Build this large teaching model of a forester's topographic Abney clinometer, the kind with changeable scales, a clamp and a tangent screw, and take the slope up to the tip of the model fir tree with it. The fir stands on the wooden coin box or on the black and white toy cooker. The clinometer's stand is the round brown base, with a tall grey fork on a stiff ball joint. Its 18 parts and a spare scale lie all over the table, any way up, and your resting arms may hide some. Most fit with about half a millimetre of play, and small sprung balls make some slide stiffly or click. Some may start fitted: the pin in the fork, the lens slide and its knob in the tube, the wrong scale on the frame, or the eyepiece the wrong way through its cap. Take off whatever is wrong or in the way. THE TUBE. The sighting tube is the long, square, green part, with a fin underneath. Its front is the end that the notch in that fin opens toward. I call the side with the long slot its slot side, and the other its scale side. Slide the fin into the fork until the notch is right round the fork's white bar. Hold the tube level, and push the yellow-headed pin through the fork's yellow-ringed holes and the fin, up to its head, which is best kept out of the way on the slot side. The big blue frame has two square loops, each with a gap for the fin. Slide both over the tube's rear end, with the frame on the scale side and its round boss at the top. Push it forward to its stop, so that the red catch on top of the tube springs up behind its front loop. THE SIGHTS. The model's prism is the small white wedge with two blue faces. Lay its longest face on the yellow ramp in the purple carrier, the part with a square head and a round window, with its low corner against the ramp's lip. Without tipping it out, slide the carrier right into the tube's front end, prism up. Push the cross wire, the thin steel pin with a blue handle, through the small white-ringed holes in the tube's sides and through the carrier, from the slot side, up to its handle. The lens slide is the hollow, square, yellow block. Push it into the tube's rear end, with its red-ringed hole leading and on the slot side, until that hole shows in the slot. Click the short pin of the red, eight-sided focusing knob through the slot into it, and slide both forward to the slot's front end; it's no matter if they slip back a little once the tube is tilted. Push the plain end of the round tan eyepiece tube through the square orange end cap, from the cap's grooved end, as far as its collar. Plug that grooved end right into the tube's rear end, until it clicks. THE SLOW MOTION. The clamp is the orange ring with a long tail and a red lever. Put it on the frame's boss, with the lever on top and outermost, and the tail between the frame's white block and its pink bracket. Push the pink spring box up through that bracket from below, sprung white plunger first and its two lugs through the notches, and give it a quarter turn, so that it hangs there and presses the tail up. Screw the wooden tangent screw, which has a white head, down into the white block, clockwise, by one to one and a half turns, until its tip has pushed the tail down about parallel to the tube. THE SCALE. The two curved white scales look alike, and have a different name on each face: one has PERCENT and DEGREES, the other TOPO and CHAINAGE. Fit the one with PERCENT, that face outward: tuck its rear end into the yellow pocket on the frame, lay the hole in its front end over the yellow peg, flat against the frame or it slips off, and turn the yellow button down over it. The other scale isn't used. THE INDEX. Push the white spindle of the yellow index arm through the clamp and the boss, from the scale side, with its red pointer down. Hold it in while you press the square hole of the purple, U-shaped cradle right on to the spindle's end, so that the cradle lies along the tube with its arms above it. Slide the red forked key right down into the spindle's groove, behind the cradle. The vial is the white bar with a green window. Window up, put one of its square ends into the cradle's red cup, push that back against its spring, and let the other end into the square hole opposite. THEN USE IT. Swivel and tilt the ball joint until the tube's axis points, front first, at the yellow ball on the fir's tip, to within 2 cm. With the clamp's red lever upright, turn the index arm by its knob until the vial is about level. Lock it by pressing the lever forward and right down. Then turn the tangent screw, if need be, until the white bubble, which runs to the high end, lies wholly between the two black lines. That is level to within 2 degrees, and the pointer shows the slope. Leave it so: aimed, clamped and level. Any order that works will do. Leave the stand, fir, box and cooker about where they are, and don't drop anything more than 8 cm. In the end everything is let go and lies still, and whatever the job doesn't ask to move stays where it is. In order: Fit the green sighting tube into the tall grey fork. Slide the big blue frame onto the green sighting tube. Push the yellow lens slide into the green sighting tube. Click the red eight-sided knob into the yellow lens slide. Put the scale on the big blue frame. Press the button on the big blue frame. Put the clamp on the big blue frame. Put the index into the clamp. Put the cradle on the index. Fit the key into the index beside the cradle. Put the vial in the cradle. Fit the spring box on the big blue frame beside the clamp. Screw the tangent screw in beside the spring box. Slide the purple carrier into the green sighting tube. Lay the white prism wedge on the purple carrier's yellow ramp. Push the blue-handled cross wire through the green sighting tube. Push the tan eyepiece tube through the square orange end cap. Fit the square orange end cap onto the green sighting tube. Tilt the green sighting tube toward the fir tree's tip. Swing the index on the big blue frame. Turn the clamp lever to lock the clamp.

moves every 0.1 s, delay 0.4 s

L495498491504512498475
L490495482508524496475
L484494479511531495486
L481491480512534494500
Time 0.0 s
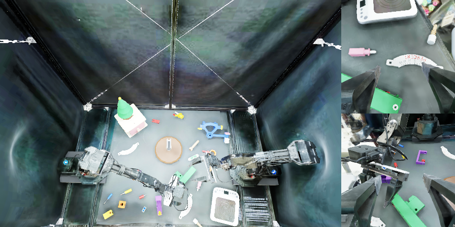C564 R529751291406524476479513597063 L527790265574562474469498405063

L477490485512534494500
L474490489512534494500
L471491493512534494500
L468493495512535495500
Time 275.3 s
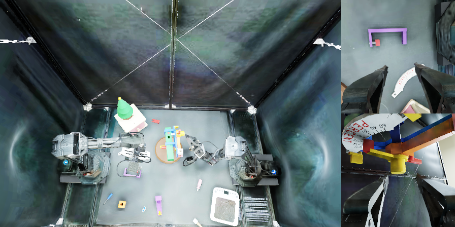C564 R527757341426450546507427432042 L452780310470592474405472512040

hold
R502512497498508491479 L504490502
R505524494495516481479 L508480503
R513533488491519475489 L513467505
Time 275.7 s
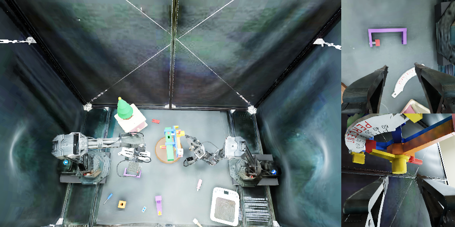C564 R527758340426451546506427432042 L452780310470592474405472512040

R521537487488520474500 L516457507
R520542490482519476500 L513452508
R513545491476518480500 L511451509
R492545487470515488500 L508455509
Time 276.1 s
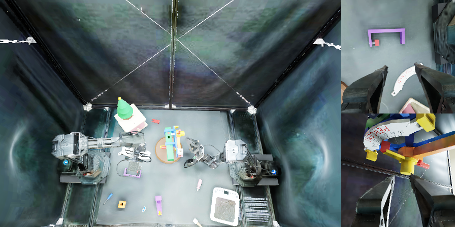C564 R528766338426468559482425436022 L453775311468591474405471514040

R472542481466513496500 L505460509500497499500
R461535471464509501500 L504467508501497498500
R457530463464505502500 L503471506
R455522454466501504500 L503481505
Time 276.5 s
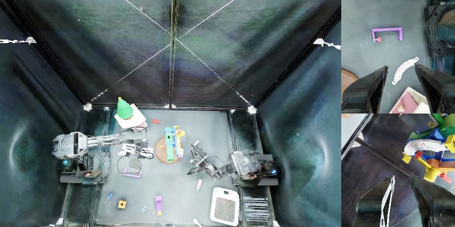C564 R533783334436505577450422463022 L456759312468591474406471515040

R454515450467499505500 L503489504
R454507447468499507500 L502493504
R453500446468499508500 L502495504
R454494459468507510500 L502495504
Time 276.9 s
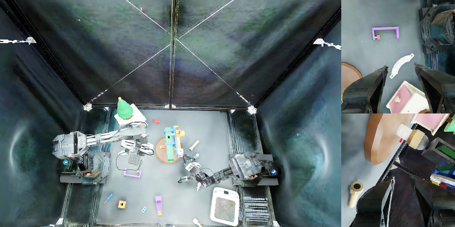C564 R521797324444539574446416503022 L457750314468591474405471514040

R454489472469515510500 L502495503
R454486480468520510500 L502496502
R453485485468521510500 L501497501
R450480484467519512500 L500498501
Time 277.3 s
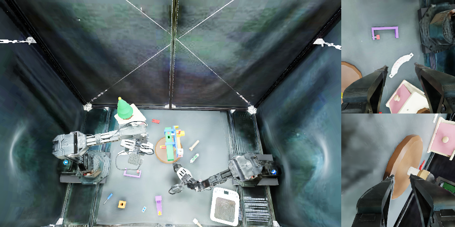C564 R508801307443560556451421536022 L457750314468591474405471514040

R449476482467518513500
R443474482468516514500
R439473483469516513500
R435484491472516510500
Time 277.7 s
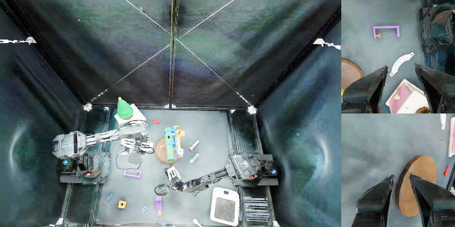C564 R495800301451575544472438573022 L457749314469592474405472513040

R434496498475516507500
R440502502477513505500
R445500502479511505500
R453495502482508506500
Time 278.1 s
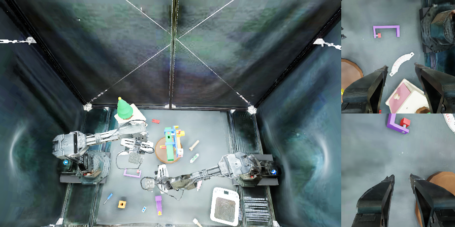C564 R478797294450583525494468595022 L457749315470592474405472512040

R460492501484506506500
R471485501490503506500
R481481503496501506500
R486478503499500507500
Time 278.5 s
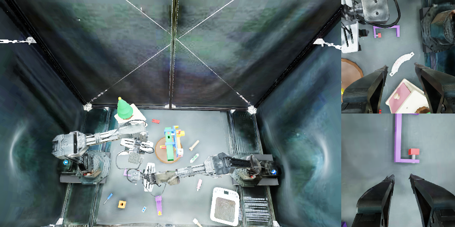C564 R462805294454588511510492599022 L457749315470592474405472512040

R487478502500499506500
R488478502500499506500
R488478502500499506500
R491482502500499505500
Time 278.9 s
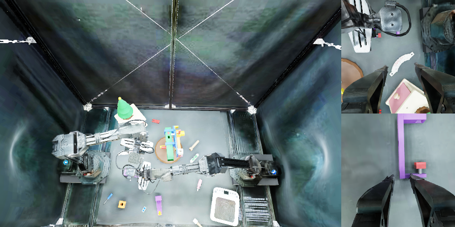C564 R458807293455589506513500599022 L457749315470592474405472512040

R493484502500500504500
R495486503500500503500
R496489503
R498491501
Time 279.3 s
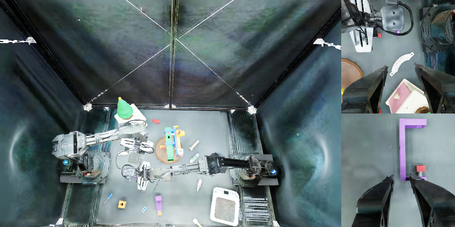C564 R457805293453588505512501599022 L457749315470592474405472512040

R499494499
R500497499
hold
hold
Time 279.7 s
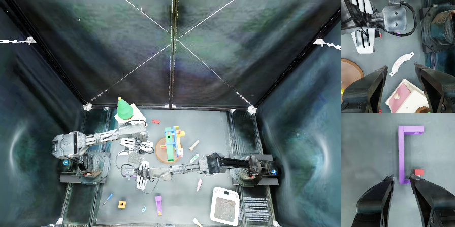C564 R455803294451587505512501599022 L457749315470592474405472512040

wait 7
R497507501
R493514502
R494515502
R495523502
R495525502
R495525504
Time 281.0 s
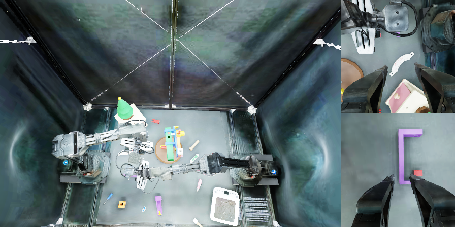C564 R454800294449586505512501599022 L457749315470592474405472512040

R497524503
R497522504
R498523504
R499520503
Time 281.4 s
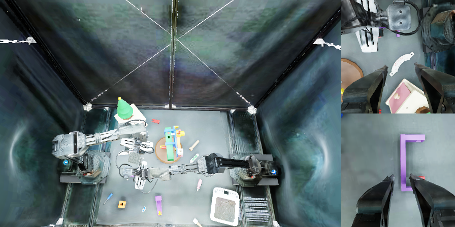C564 R452804293449586505511501599022 L457749315470592474405472512040

R499519504
R499520504
R500519503
R501517503
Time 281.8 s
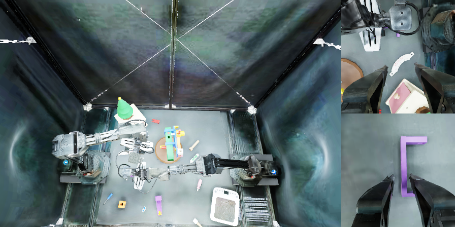C564 R450806294449586505512501599022 L457749315470592474405472512040

R501514503
R502515503
R502514503
R502515503
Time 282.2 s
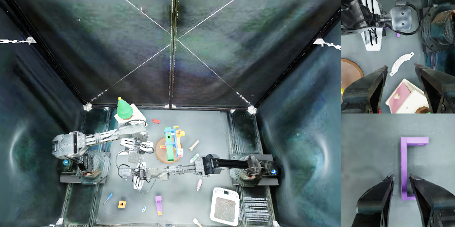C564 R449807294449586505512501599022 L457749315470592474405472512040

R501512502
R501506502
R501503501
R500502500500500500488
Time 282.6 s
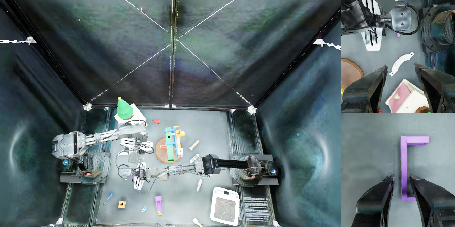C564 R450809294450586505512501599022 L457749315470592474405472512040

R500502500500500500488
R500502500500500500494
hold
hold
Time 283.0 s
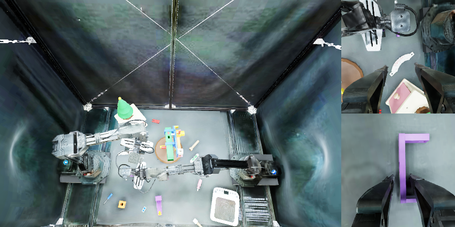C564 R450811295450587505512501599016 L457749315470592474405472512040

hold
R501500500500500500492
R501500500500500500492
R501500500500500500493
R501499500500500500493
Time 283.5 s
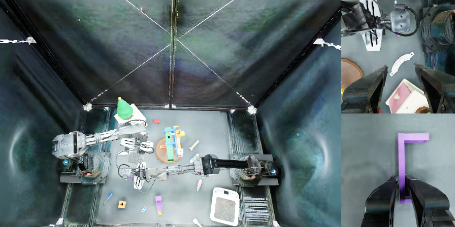C564 R450811295450586505512501599009 L457749315470592474405472512040

R502501500500500499493
hold
hold
hold
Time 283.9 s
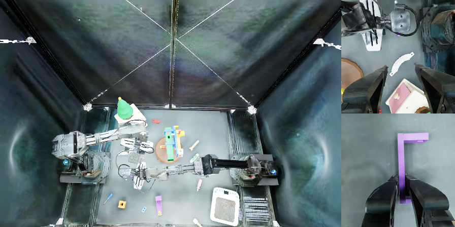C564 R450811295450586505512501599008 L457749314470592474405472512040

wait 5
R500491500 L504508511507498495492
R500482499 L508515522515495490492
R505477492503497498493 L511520535523493484495
R509471485505494497493 L511521543527493480500
R516471474508491495493 L513516547529496477500
R521473465510489493493 L514511549530499477500
R526478462512487491493 L522505546530503476500
R528480464512487490493 L529502542529507477500
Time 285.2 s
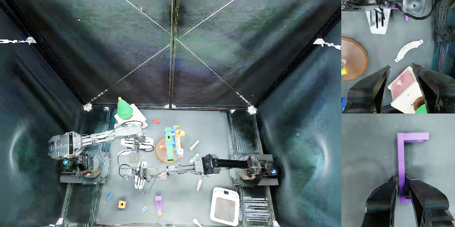C564 R454810295456590507511497599008 L461754325489599495401489500032

R530479470513488490493 L540499533528513477500
R531478474513489491493 L547496526527516478500
R531475476513489491493 L552493511525521479500
R532475477513489491493 L553491500523525480500
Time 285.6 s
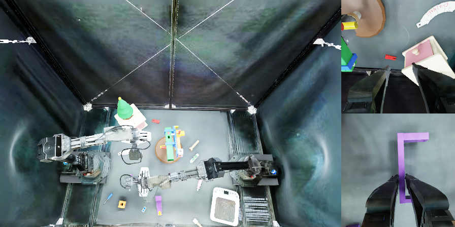C564 R464805284467593514495484599008 L468756343518594530402519501032

R533474478514489491493 L551492482519529481500
R534472479514490492493 L548496471517532483500
R535470480514490492493 L542501455513535486500
R535469482514490491493 L537505444511537488500
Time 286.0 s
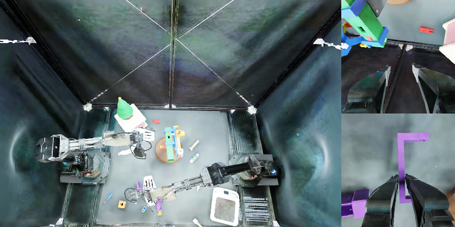C564 R476800277479594526479470593008 L485752350551571549414540531032

R533469484514491492493 L526511436508537491500
R532470486514492493493 L518516430506537494500
R527473489512494495493 L507520428504536497500
R522476491510495496493 L499523428502534498500
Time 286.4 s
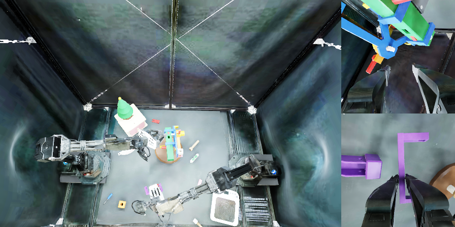C564 R489793271487591540463458583008 L500748339580549534443548566032

R512483494506496499493 L492524433498531500500
R504489497502498501493 L487525438497529502500
R498492499 L479527440498529504500
R497493499 L473529438497529506500
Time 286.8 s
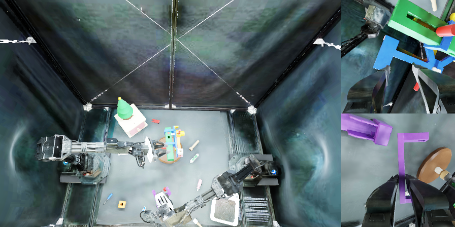C564 R500785267492585553453450573008 L504752316591542500479546586032

R497493499 L466530438496530507500
R497493499 L460530440496530508500
R498494498 L455530445495529510500
R498496499 L452530447495528512500
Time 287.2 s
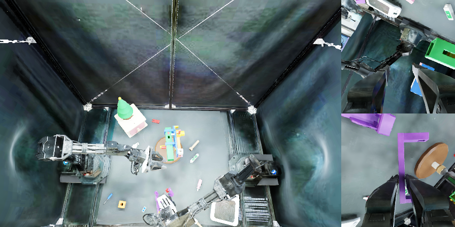C564 R502784266492584554451450571008 L499757296586542469508548587032

R498498499 L469532459495524513500
R499498499 L487534469495520514500
R499498499 L511531485496511511500
L527526495498505508500
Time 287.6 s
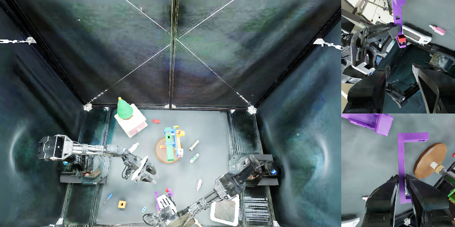C564 R501783267491584554451449571008 L486764278567545441533554578032

L528522499499502506500
L525519500499501505500
L513513499498501504500
L505507498
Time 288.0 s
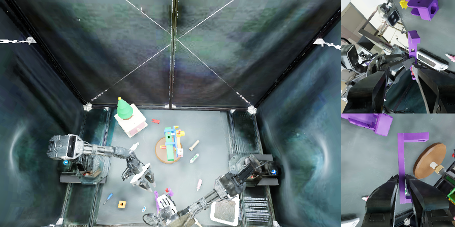C564 R501783267491584554452449571008 L487774272551550430537561570032

L500503497
L499502498
L499502498
L499503498
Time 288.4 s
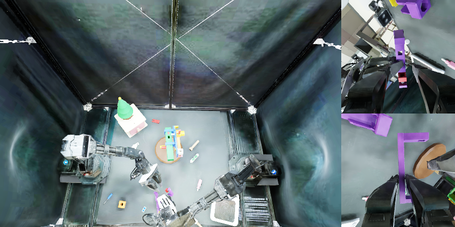C564 R501783266491584554452449571008 L493778272549551429536562570032

L499501498
hold
hold
hold
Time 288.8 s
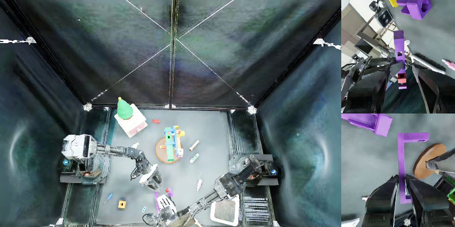C564 R501783266491584554452449571008 L493779272548551429536563569032

hold
L503504494500498501500
L506507488501496502500
L504507488501497502500
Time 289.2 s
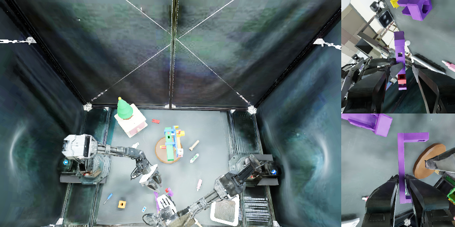C564 R501783266491584554452449571008 L493779272548551428535563569032

L504505487
L506506490
L506506492
L504503491
L504504492
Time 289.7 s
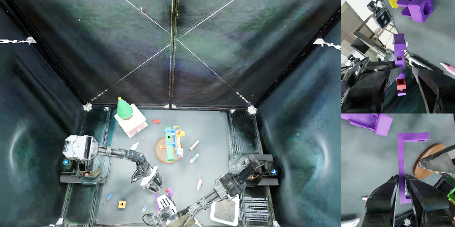C564 R501783266491584554452449571008 L495781269549553431531564571032

L504503491
L503503493
L502502494
L503502493
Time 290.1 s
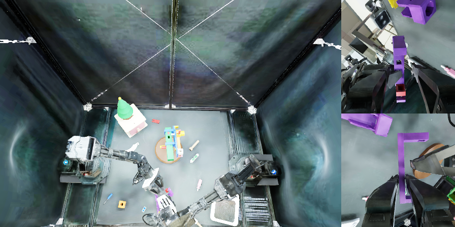C564 R501783266491584554452449571008 L497783267549553431530564571032

L502502494
L501501496
L499500497
L500498498
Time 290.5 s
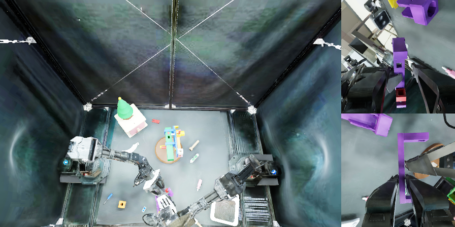C564 R501783266491584554452449571008 L498784266549553431530564571032

L500499498500501499494
L500499498500501499494
L499500498
L499500498
hold
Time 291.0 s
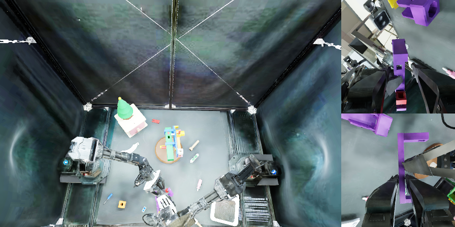C564 R501783266491584554452449571008 L498785265549553431531564571030

hold
L499500499500501500489
L500500500500501500489
L500500500500500500494
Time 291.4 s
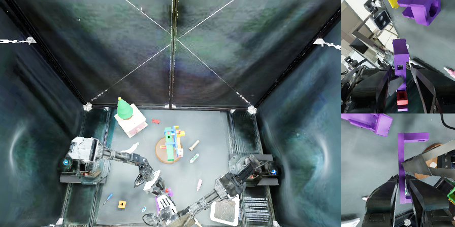C564 R501783266491584554452449571008 L498784265549552431531564570027

hold
hold
hold
L501500501500500500483
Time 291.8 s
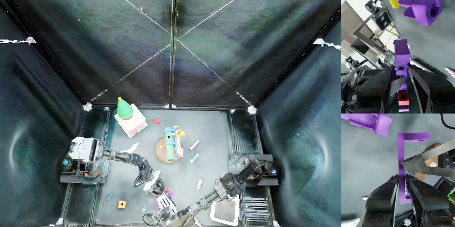C564 R501783266491584554452449571008 L498784264549552430532564570018

L500501500500500500483
L500500500500500500483
hold
hold
hold
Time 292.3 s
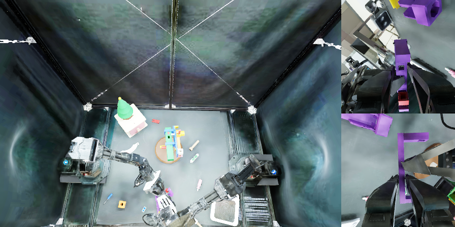C564 R501783266491584554452449571008 L498784264549552430532564570017

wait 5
R500500500500500499515
R500500500500500500515
R499501500500500500511
R500501500
hold
hold
R501492494
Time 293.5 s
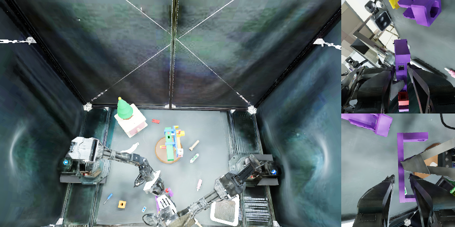C564 R501782266491584554452449571021 L498784264549552430532564570017

R501482488
R502478485
R504481482
R503493488
R502502493
R500508498
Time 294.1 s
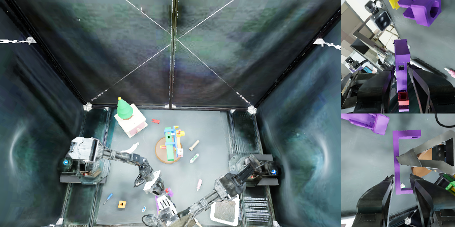C564 R501775264490584553453449572021 L498784264549552430532564570017

R500508499
R500509500
R500509499
R500506499
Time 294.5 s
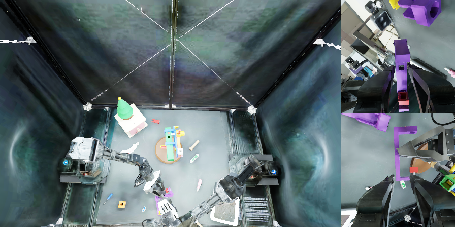C564 R502771261490584553453449572021 L498784264549552430532564570017

R501504500
R500501499
hold
hold
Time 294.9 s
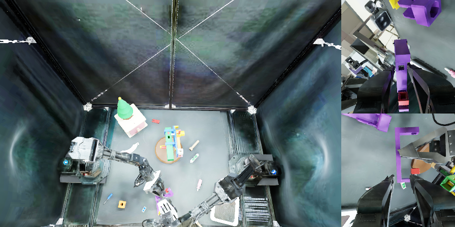C564 R502773261491584554452449571021 L498784264549552430532564570017

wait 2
R512493503500500500521
R524486507500500500521
R534479510499500501511
R538477512
R539480514
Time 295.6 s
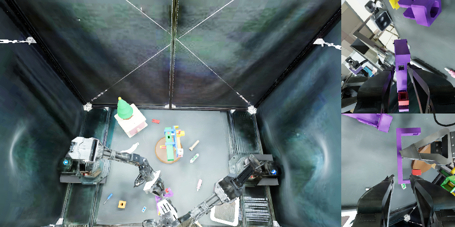C564 R503774261492583555451449571031 L498784264549552430532564570017

R528487511
R509490520499502506500
R494490530498503511500
R487487537497504513500
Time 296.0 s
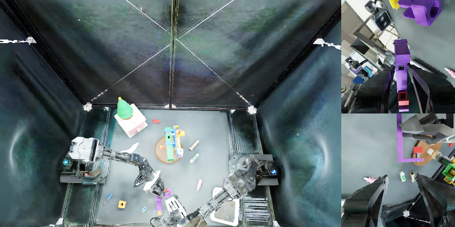C564 R514768265491583554451448571042 L498784264549552430532564570017

R482487541498505514500
R479487541498504514500
R478487539498504514500
R485490529499503511500
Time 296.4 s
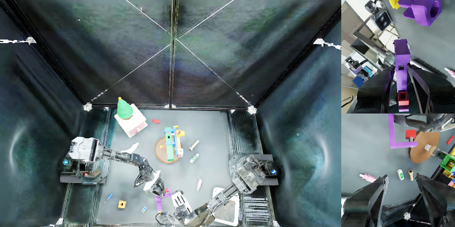C564 R515765271483583553457446572042 L498784264549552430532564570017

R487489530499503511500
R485487533499502512500
R482485538499503513500
R488489532499503510500
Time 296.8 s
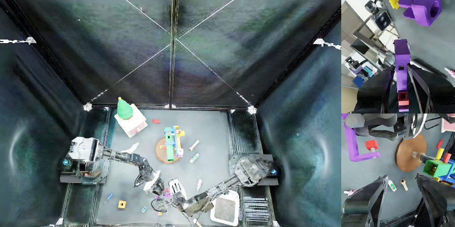C564 R507761283472581552469442575042 L498784264549552430532564570017

R489488532500502511500
R489486534500501512500
R487483538500501514500
R491487532499502510500
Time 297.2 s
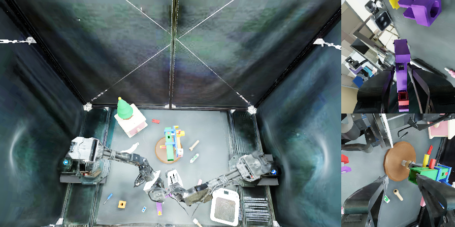C564 R500757293462577551478439576042 L498784264549552430532564570017

R493486532500502510500
R493485533500501511500
R492481539500501514500
R495485533500501510500
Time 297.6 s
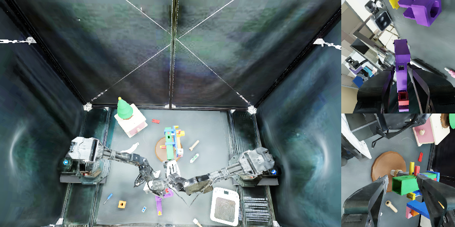C564 R496752303452571551487437576042 L498784264549552430532564570017

R498485532501500510500
R499483533501499512500
R499479538501499514500
R500486532500500510500
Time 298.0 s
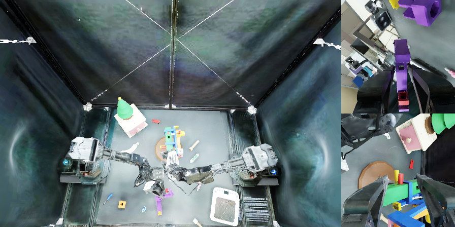C564 R492747314443564551495435576042 L498784264549552430532564570017

R503480538501499512500
R506472545502497516500
R514465554504494520500
R520464557504493520500
